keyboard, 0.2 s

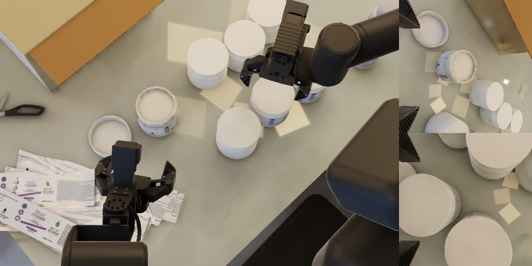R 173 1114 478, -1 100 -1, 95 1 -30, 108. L -120 1043 297, 9 71 70, 99 0 -13, 108. Camera 1214, 0 95 32, 100 0 0

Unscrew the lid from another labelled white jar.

R> f12 s1
